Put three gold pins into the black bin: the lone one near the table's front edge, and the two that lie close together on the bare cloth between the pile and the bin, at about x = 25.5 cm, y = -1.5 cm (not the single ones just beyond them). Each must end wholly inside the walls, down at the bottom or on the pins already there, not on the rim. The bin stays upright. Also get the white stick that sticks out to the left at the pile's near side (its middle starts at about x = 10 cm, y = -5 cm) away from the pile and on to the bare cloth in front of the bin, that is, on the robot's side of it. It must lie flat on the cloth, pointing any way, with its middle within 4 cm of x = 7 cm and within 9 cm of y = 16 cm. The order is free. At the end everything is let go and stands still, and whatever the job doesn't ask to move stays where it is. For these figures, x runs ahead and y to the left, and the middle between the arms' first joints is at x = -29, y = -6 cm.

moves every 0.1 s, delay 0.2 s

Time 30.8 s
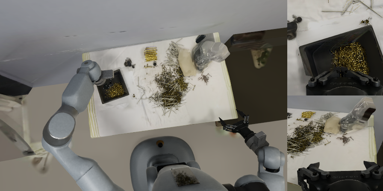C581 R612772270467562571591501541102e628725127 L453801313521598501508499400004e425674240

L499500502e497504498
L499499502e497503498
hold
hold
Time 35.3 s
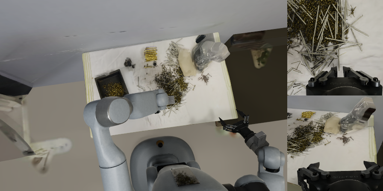C581 R612772270467562571591501541102e628725127 L517805279500600499516499401014e468655259

L500499502
L500499502
L500499502
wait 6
L501503501
L502506501
L501506499
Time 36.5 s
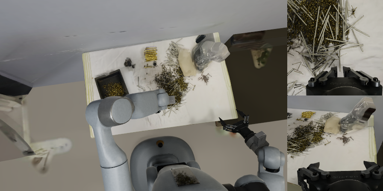C581 R612772270467562571591501541102e628725127 L517805280500600500516500401014e470655259

L500505499
L500504499
L500503499
L500503499500500500486
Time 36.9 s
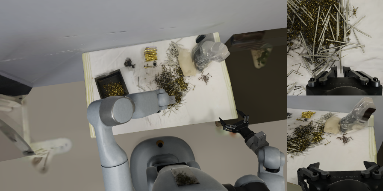C581 R612772270467562571591501541102e628725127 L517807280500600500516500401014e470656260

L500503499500500500486
L500503497500500500492
L500502498
L499501497
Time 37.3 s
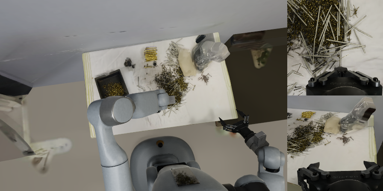C581 R612772270467562571591501541102e628725127 L517807280500600500516500401001e470657260

L499499497
L493498496
L487498496
L484496495
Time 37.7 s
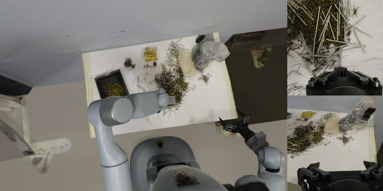C581 R612772270467562571591501541102e628725127 L517807280500600501516501401001e470656260

L486493494
L488484495
L489477495
L494485496
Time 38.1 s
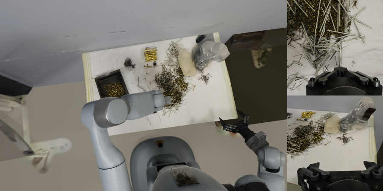C581 R612772270467562571591501541102e628725127 L511804279500600501516501401001e466653258

L498496496
L500501496e504498500
L500501497
L500500498
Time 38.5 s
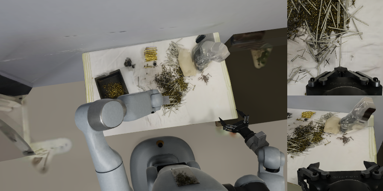C581 R612772270467562571591501541102e628725127 L509799279500600501516501401001e464648256

L500500498
L500500498
L500500498
hold
hold
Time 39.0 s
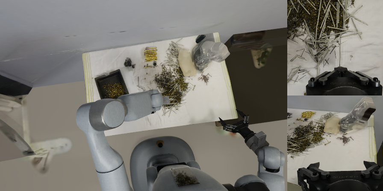C581 R612772270467562571591501541102e628725127 L509799279500600500516500401001e465648256

hold
L488499496
L476498492
L469498490
L472498489
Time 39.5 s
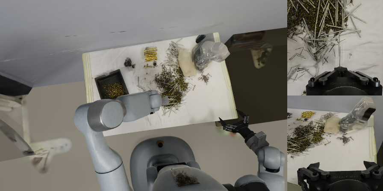C581 R612772270467562571591501541102e628725127 L506799277500600500516500401001e463647255

L472498489
L472499489
L471500490
L471501490e490492492
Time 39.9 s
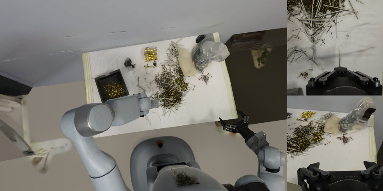C581 R612772270467562571591501541102e628725127 L494798274500600500516500401001e455644252

L471503490e492494493
L471504490
L472507490
L473509491
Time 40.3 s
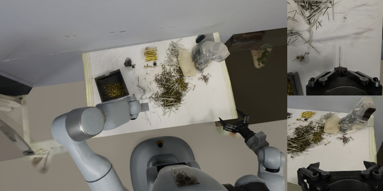C581 R612772270467562571591501541102e628725127 L483799270500600500516500401001e450641248

L475514492
L477518491
L486514495
L494508500
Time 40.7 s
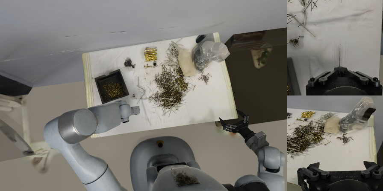C581 R612772270467562571591501541102e628725127 L472803266500600500515500401001e445643246

L500504504
L500503503
L500502503500500500515
L500502502500500500515
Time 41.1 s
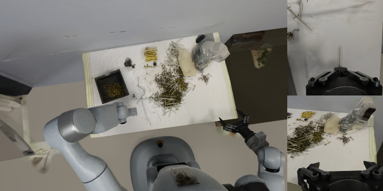C581 R612772270467562571591501541102e628725127 L470806265500600500516500401001e444645247

L501500502500500500512
L501499501
L501492502
L500485502e503486495
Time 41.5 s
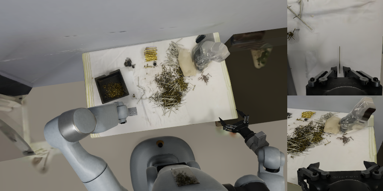C581 R612772270467562571591501541102e628725127 L470807265500600499516499401015e444645247

L500476501
L500470499
L500470500
L500473499
